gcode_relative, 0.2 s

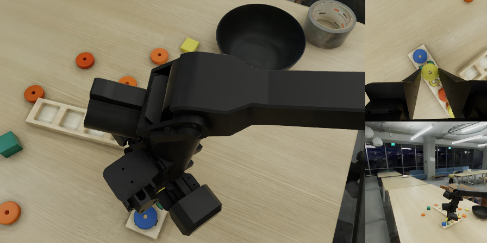R 513 1 55, 23 19 -95, 66 -75 1, 33. Camera 456 129 549, 4 -44 -89, -100 -9 -1

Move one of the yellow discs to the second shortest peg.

G91 G1 X-0.3 Y0.5 Z-0.7 A0.0 B0.0 C0.0 S26.7
